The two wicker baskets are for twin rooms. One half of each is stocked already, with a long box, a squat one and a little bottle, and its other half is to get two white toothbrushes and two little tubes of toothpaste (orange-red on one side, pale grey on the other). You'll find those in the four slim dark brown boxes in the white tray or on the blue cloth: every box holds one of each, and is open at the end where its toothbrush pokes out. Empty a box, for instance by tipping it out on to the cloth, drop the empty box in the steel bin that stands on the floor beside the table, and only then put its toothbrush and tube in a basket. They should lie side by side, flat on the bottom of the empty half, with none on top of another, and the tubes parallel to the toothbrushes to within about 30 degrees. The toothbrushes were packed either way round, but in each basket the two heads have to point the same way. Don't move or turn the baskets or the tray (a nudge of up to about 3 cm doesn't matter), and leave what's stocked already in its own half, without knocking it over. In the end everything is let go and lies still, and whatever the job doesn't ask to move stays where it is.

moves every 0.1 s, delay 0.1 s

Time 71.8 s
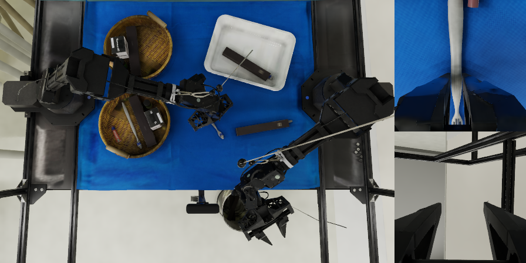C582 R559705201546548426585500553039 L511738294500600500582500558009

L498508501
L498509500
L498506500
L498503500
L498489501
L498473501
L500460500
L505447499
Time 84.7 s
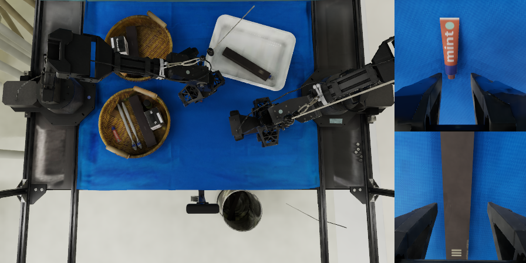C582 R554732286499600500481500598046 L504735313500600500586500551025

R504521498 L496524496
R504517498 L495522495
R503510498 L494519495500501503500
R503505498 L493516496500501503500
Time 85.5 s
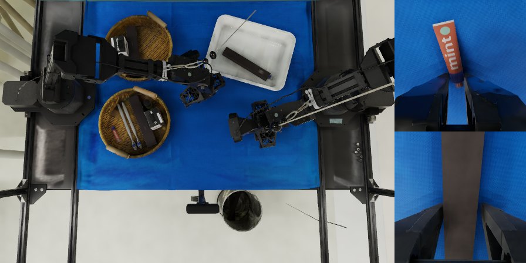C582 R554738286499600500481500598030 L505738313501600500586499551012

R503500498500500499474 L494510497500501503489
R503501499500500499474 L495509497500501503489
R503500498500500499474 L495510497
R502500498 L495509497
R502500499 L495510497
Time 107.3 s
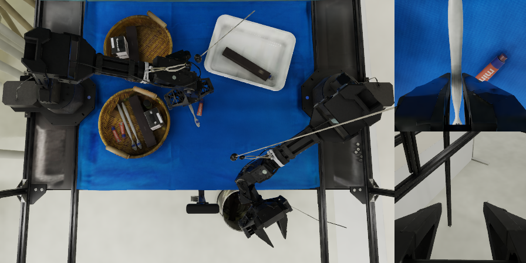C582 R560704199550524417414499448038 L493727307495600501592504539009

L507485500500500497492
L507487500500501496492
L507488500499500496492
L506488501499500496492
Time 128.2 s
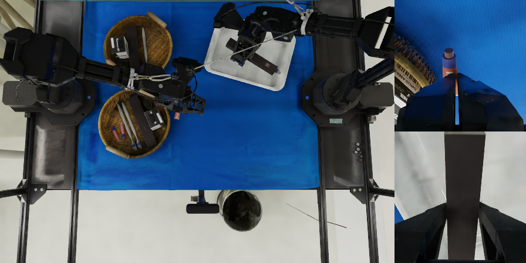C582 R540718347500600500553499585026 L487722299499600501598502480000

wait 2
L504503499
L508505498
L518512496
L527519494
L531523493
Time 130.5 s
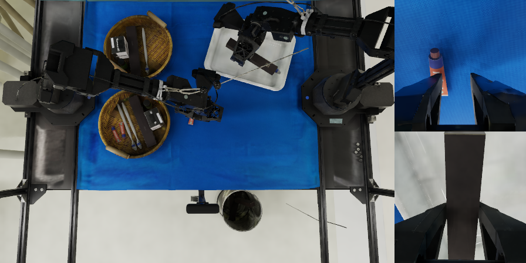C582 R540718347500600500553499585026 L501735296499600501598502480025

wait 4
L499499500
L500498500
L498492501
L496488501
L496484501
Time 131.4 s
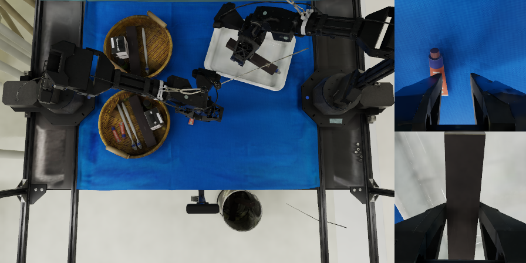C582 R540718347500600500553499585026 L501735296498600501598502481025

L496482501
L496485501
L497490501
L497494502
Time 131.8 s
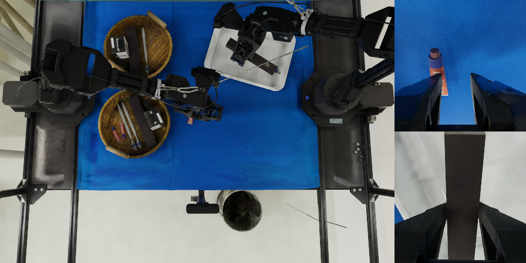C582 R540718347500600500553499585026 L500732296498600501598502481025

L497494501
L497494501
L497494502
L498496501
L499497501
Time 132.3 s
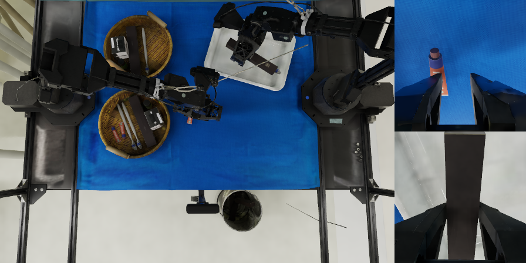C582 R540718347500600500553499585026 L500731296499600501598502481025

hold
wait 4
L500503500
L500508500
L501513501
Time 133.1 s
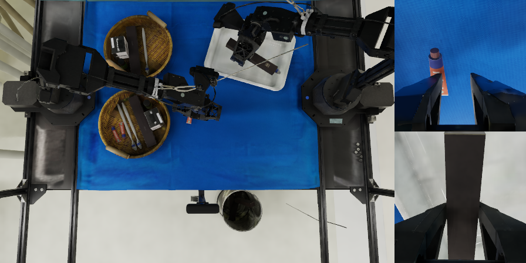C582 R540718347500600500553499585026 L500731296499600501598501481025

L500521500
L499525500
L498527500
L497522500
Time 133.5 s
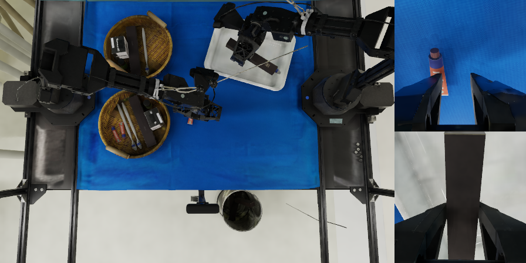C582 R540718347500600500553499585026 L500734296501600501598499480025

L497519501
L499514500
L500512501
L504511499
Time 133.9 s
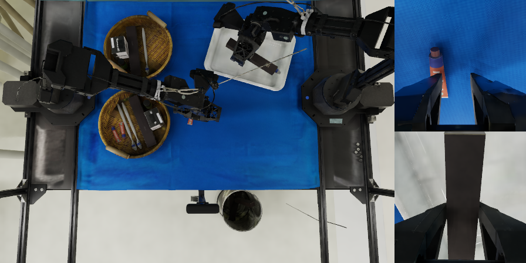C582 R540718347500600500553499585026 L500737296501600501598500480025

L507510498
L510509498
L511509498
L511509497
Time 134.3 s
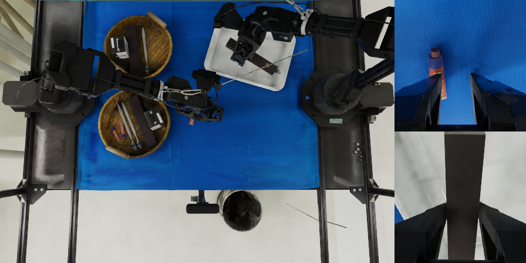C582 R540718347500600500553499585026 L502737296500600501598500480025

L510510497
L508508497
L507508497
L505502497
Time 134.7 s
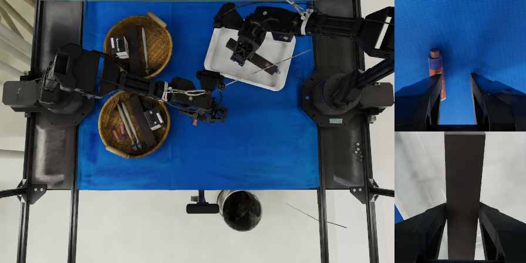C582 R540718347500600500553499585026 L505737296500600501598500480025

L504496498
L503489498
L504483498
L505483498
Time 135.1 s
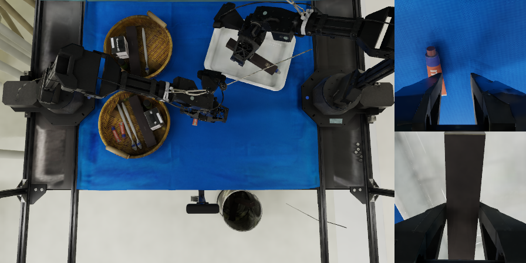C582 R540718347500600500553499585026 L505736296498600502598503481025

L506484497
L506489497
L505492497
L505494497
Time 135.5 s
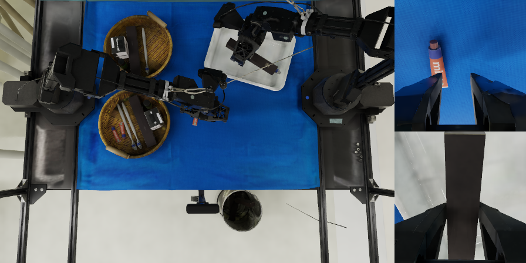C582 R540718347500600500553499585026 L505733296497600502598503481025

L506494497
L505494497
L505495498
L504496498
L503497498
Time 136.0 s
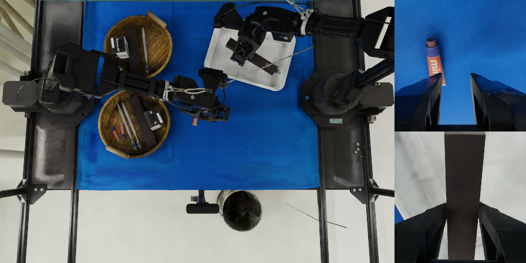C582 R540718347500600500553499585026 L506732295498600502598502480025

L501498499
hold
hold
hold
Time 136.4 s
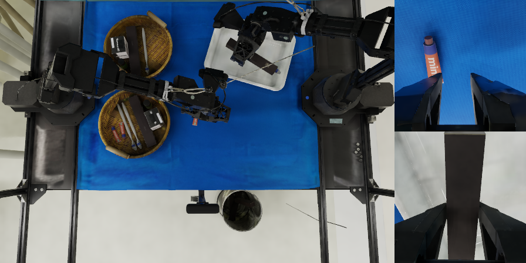C582 R540718347500600500553499585026 L506731295499600501598502480025

hold
L496501502500500500509
L492501503500499500509
L485502504500498501505
L479504505500497501500
L482505504
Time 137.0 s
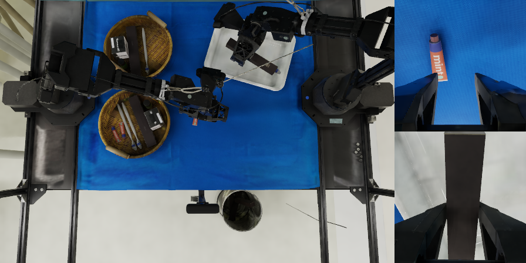C582 R540718347500600500553499585026 L503730295500600501598500482033

L487505504
L491512503
L494516503
L494520503
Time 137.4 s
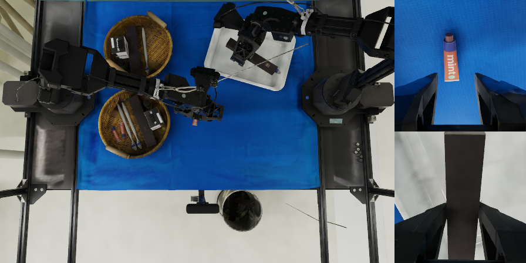C582 R540718347500600500553499585026 L501731296501600501598499483033

L493523503500499503500
L494524503500499504500
L493524503500499504500
L492523504501499504500
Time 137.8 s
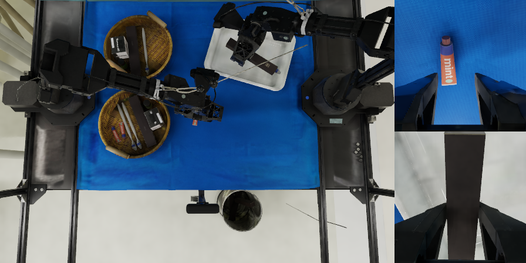C582 R540718347500600500553499585026 L502733295502600500598498483033

L492524504501499504500
L492525504501500505500
L492523504501500505500
L492521504501500505500
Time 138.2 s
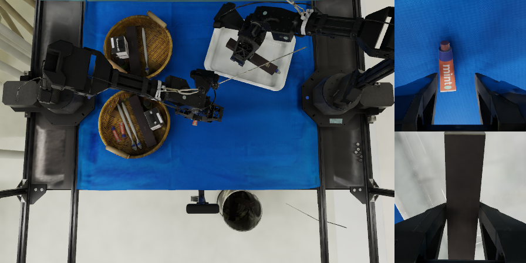C582 R540718347500600500553499585026 L502736295502600500599498483033

L492520504501500504500
L492519504501500504500
L491517503501500504500
L491516504501500504500
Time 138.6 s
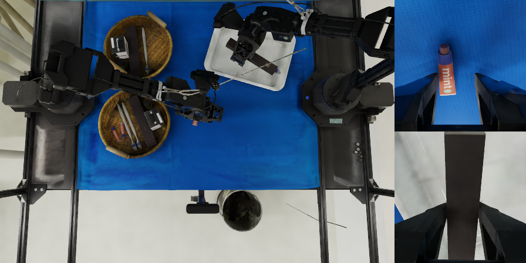C582 R540718347500600500553499585026 L502737295502600501599498483033

L491516503501500504500
L492515503500500504500
L494513503500500504500
L495511502500500503500
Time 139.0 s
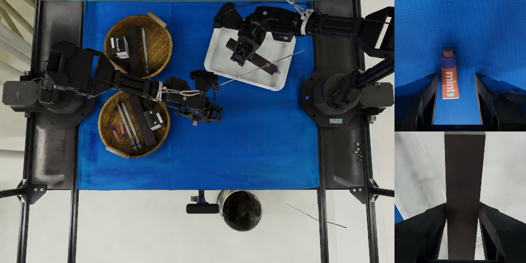C582 R540718347500600500553499585026 L501738296502600501599499484033

L495510502500500503500
L494510503501500503500
L494511503501500503500
L494511502500500503500
L494511503501500503500
L494511503501500503500
L494511502500500503500
L494511502500500503500
L495511503501500503500
L495511503501500503500
L494511502500500503500
L495510503501500503500
L495509503501500503500
L494508502500500503500
L495507502500500503466
L495505502501500503466
L496505502500500502480
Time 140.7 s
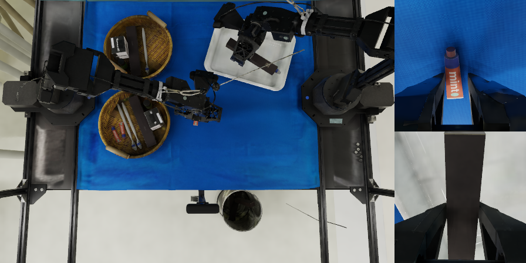C582 R540718347500600500553499585026 L501738296500600501599500484016

L497505502500500502488
L497505502500500502488
L497505502500500502488
L497503502
L497500502
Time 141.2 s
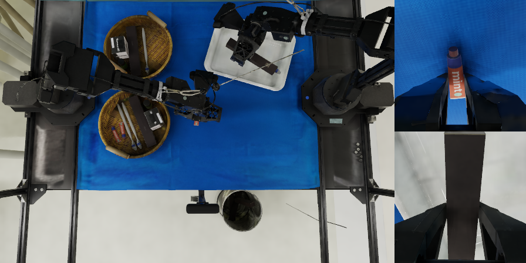C582 R540718347500600500553499585026 L501738296500600501599500484013

L498485502
L500469502
L503457502
L506449501500500497490
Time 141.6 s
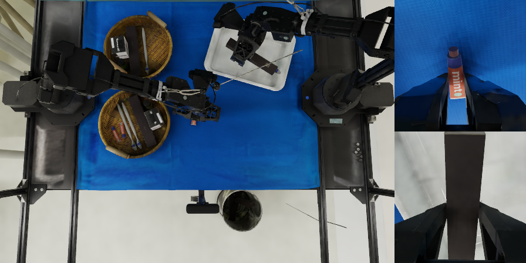C582 R540718347500600500553499585026 L498735296495600501599505484013

L506461501500500496490
L505474501500500497490
L505483501500500497490
L505487501500500497490
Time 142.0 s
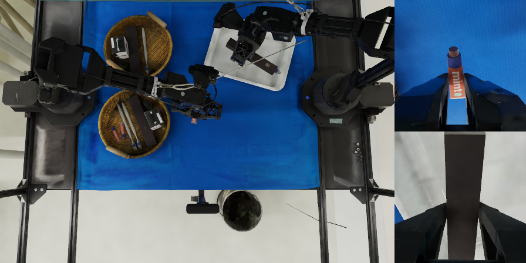C582 R540718347500600500553499585026 L499726296495600501599505484013

L506488501499500496490
L506488501499500496490
L505489501500500497490
L505489502500500497490
